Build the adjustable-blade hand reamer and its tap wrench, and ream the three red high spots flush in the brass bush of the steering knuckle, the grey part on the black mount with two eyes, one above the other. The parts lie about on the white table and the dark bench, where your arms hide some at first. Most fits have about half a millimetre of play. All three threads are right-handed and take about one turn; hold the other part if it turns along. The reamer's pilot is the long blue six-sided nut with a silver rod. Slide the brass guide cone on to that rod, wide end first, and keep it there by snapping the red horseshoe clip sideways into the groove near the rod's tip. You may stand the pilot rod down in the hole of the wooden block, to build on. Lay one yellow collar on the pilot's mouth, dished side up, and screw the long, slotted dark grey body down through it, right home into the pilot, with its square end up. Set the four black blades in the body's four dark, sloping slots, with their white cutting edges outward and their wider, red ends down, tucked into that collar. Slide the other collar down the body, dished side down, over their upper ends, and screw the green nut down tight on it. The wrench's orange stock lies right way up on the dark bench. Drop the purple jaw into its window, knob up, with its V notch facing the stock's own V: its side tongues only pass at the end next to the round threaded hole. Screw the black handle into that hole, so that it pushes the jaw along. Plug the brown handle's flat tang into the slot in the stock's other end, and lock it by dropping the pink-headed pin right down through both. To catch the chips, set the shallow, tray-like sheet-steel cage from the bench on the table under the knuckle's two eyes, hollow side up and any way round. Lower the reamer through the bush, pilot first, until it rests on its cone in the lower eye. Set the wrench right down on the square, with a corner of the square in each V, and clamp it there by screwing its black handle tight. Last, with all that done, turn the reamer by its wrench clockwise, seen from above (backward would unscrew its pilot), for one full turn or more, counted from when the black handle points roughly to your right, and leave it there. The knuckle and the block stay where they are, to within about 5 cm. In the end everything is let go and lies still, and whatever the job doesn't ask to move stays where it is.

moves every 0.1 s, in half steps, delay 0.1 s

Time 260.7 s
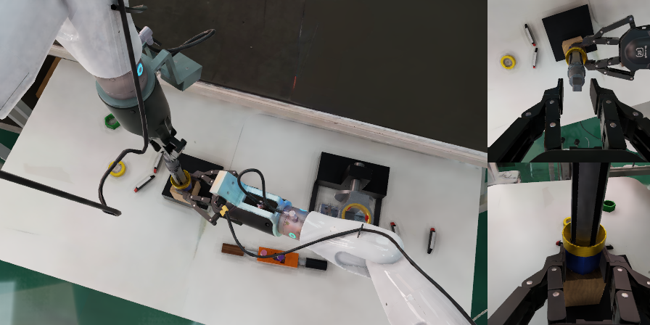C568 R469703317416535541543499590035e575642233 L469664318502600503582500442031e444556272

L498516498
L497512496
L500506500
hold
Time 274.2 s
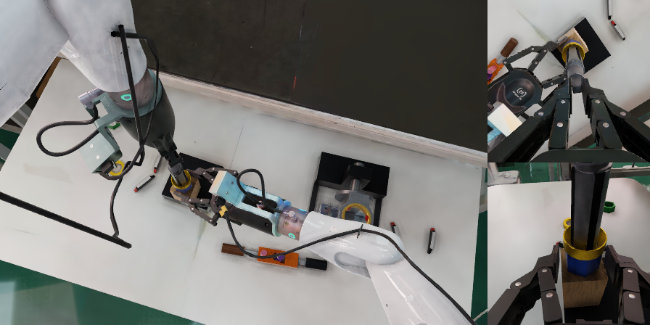C568 R469703317416535541543498590049e575642233 L468669317503600502452499588013e437562275

L492500500501574504490
L492500500500540502490
L492500500500506502490
L492500500
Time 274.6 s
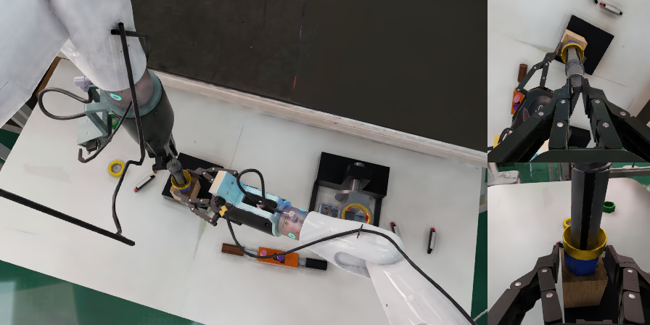C568 R469703317416535541543498590049e575642233 L468669317503600502489499599013e437563275

L492500501
L492498501
L492500500
L494500499
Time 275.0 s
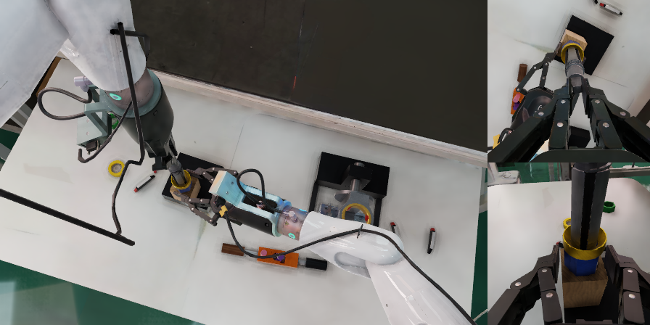C568 R469703317416535541543498590049e575642233 L468669317503600502489498599013e437563275

L494500499
L494500499
L494500501
L494500501
L496500501
hold
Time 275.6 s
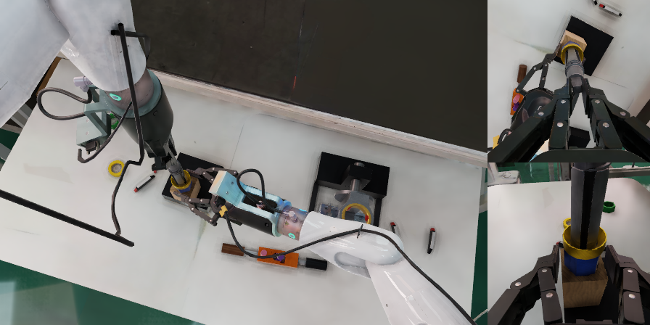C568 R469703317416535541543498590049e575642233 L468669317502600502489498599012e437563275

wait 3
R509496496 L498500500500500500523
R521492490 L498500500500500500523
R530492488 L504492497500502500519
R534492487502500498500 L507484497502502498505
R536492487 L504472499504496497500
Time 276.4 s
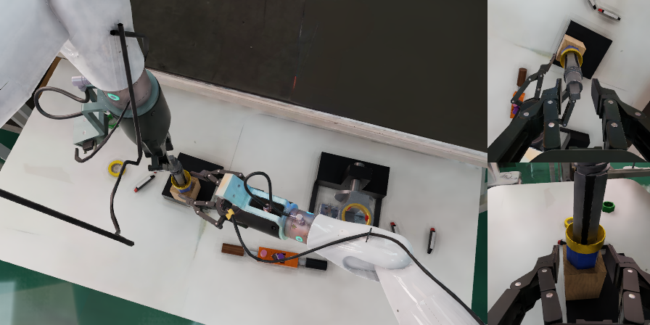C568 R472701315416535541543498590049e580641231 L466669317501600502489498599034e437562275

R538490487502498498500 L502464500504492497500e499466484
R540494486507494493500 L495476497500482498500e500472488
R540496484512490490500 L489494496498470498500
R541498482512488488500 L482506493498464498500
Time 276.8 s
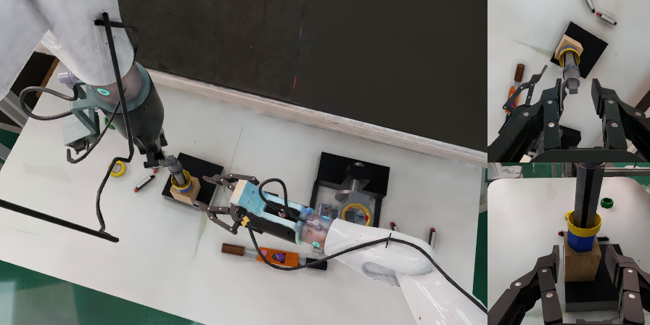C568 R479700311416537539540493592049e586638228 L464664317501600503479497598034e436558273

R541500482512490488500 L480508492498464498500
R540498484513488485475 L483508495498464498500
R539502482513488485475 L483508495498462498500
R542498486515486485483 L483508495498462498500
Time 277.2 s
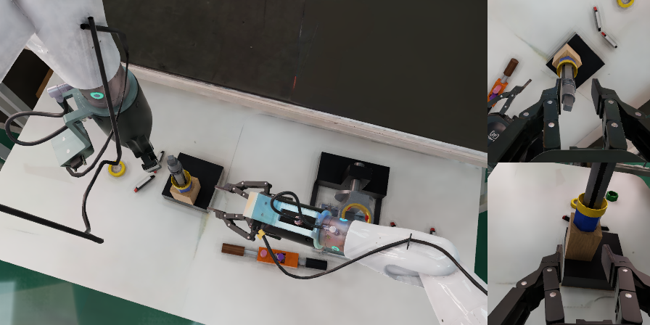C568 R487700307416542536531481593035e591634227 L459666315500600502452498588034e433558272

R545502481515486485500 L480510494498462498500
R545500481515486485500 L482510493498462498500e493490493
R545502479513486483500 L482510493498464498500e495490493
R545500481513484483500 L483508497498462500500
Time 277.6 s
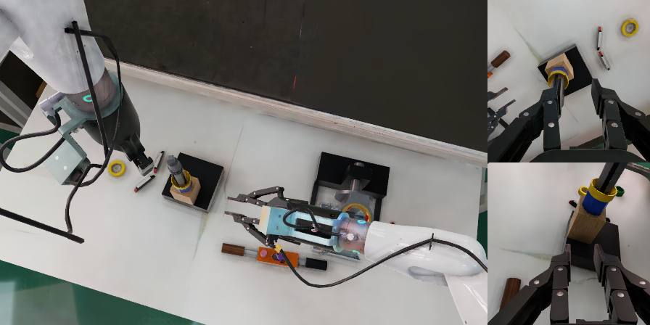C568 R496701303418547532518469593025e596630226 L453669313499600499429500571034e431557272

R547500481515484483500 L483508495498462500500
R547502481513486485500 L482510493498462500490
R549502479513484485500 L482510493500462498490
R549502479511484484500 L483510495500462498493
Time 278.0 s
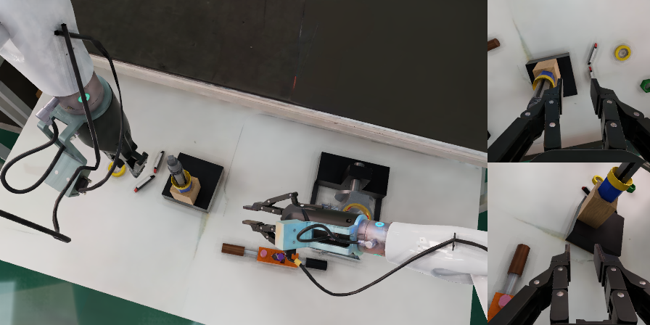C568 R505701298420553527503458591025e600625225 L448671312498600498412499548029e429557271

R549500481511484484500 L481508495500464500500
R549498479513484483500 L483508495498464500500
R549500479513484483500 L483508495498462500500
R551502478513484483500 L483512495500460500500
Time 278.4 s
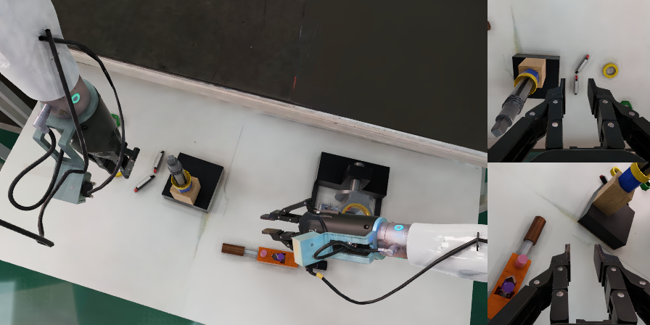C568 R514702294424561523487451586025e604620224 L443673311497600497402498522025e426557271

R551502478511484484500 L485516497500462500500
R552502476509482484500 L490520502500464500500
R551500478510484486500 L494526503502462500500
R549500481510486486500e512488488 L495528505502462500500
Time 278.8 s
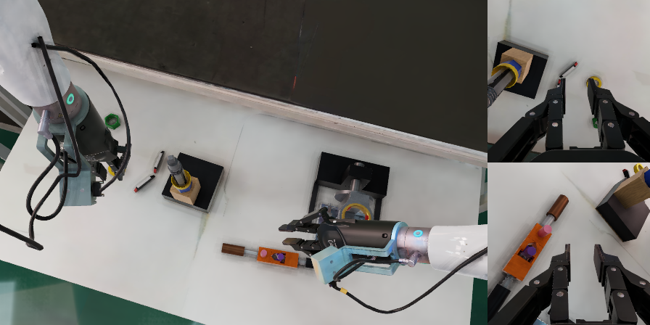C568 R525702288429567519470447579025e607615223 L439677310497600496400497493025e424558271

R549502479509484484500 L495526505500464500500
R550502476509482484500 L495526505502462500500
R554500475509482484500 L495526505502462502500
R558502473509482484500 L494528503502462500500
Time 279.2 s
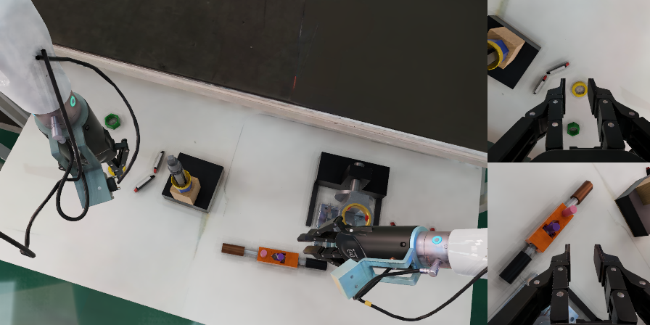C568 R535703284434574515455446571025e609612221 L437683310496600496407495465025e423560272

R558502473509482484500 L495528505502462500500
R560502472509482484500 L494526503502462500500
R560500472509482484500 L495528505502462500500
R562502472507482484500 L495528505502462500500
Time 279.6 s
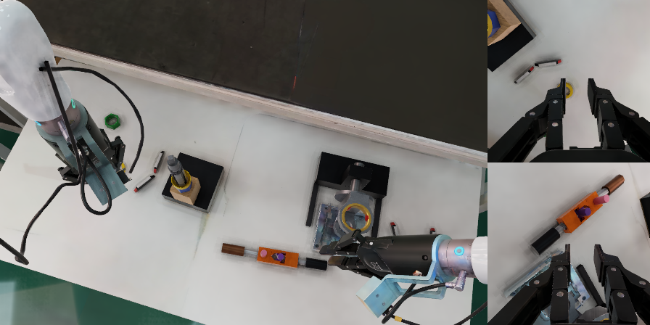C568 R547704278442580512440447560025e612608218 L434689311496600496420495440025e423562272

R564502474507482484500 L495528505502462502500
R561504480507482482500 L495526505504462501500
R557506487507482482500 L494528503504464499500e486516503
R549506499509482484500 L495528505502464500500e487520505
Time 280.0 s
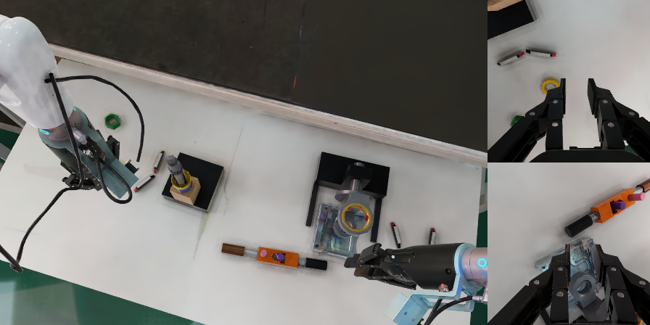C568 R559705273450586509426453548025e613605216 L432695312495600497441495420025e423565273

R548508505511484484500 L493528505502462500500
R541512515511484484500 L495526505504462499500
R537514524511484484500 L493526505504462499500
R532512529511484484500 L493528503504462499500
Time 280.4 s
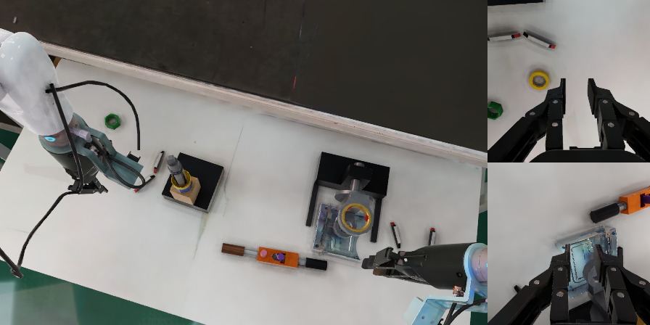C568 R569708274460591510416459535025e614603216 L429700313495600498466496406025e421568274

R530512529511482484500 L493528505504462499500
R530514529511482484500 L495528505504462499500
R530514529511482484500 L495528505504462499500
R530512527510482486500 L506526509506462499500
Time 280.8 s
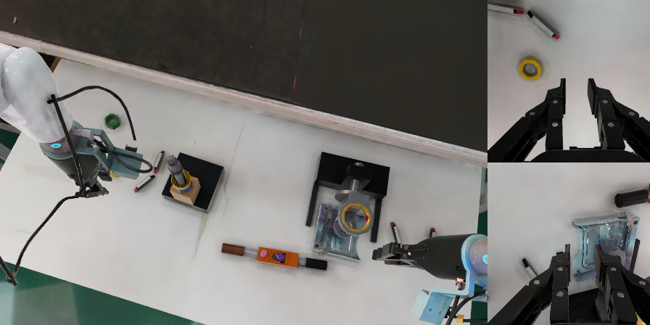C568 R576711279470594513408468522025e613603218 L427706314494600499494499400025e421570275

R527510525508484486500 L516524511506462499500
R529512525507484484500 L527522515506464499500
R528512527509482484500 L534522518508464499500e518514509
R528512527509482484500 L537522522510464498500e516514507
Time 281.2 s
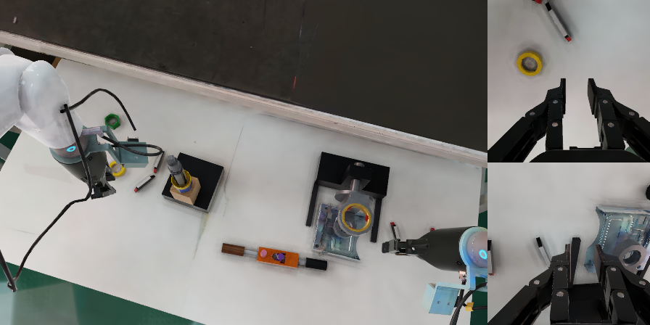C568 R582714284479596515403477508025e611603220 L429712316494600502523503403025e424573276

R530512527507482484500 L538522519508466499500
R527512525507482484500 L536520520507466497500
R523510524507484484500 L534518518507468497500
R515508515504488489500 L523512512506478497500
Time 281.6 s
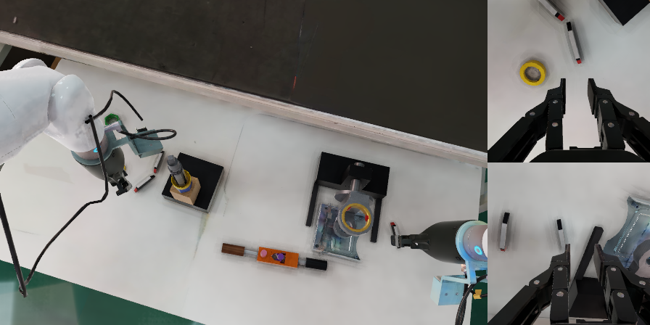C568 R589716289488598518401489495025e610603222 L435716320493600506547508412025e428575278

R508506511503492493500 L524510508504484497500
R508504511503494495500 L520510508506482497500
R508504509501494496500 L522510508506484497500e496510501
R507504507501494496500 L518508507504486497500e492512501
